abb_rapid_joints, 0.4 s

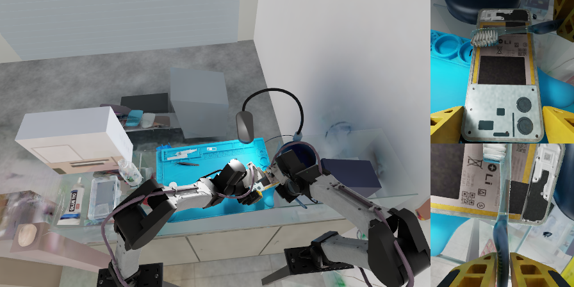R joints 21 72 39 -43 10 -11, 229 -254 53, 28 -8 -96, 48 -85 21, 10. L joints -56 116 65 10 12 9, 263 -135 44, 25 -72 -64, -94 -34 1, 69. Camera -88 20 909, 53 -3 -84, -10 -99 -2
T_ROB_R: MoveAbsJ [20.7,72.2,39.0,-43.1,10.4,-11.1], vmax, fine, tool0;
T_ROB_R: g_MoveTo 9.9;
T_ROB_L: MoveAbsJ [-55.6,116.0,65.1,9.8,11.9,8.7], vmax, fine, tool0;
T_ROB_L: g_MoveTo 69.2;

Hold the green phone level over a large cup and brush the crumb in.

T_ROB_R: MoveAbsJ [20.8,72.1,41.3,-42.9,10.2,-11.6], vmax, fine, tool0;
T_ROB_R: g_MoveTo 4.8;
T_ROB_L: MoveAbsJ [-55.6,116.4,65.0,9.7,11.7,8.7], vmax, fine, tool0;
T_ROB_L: g_MoveTo 56.4;
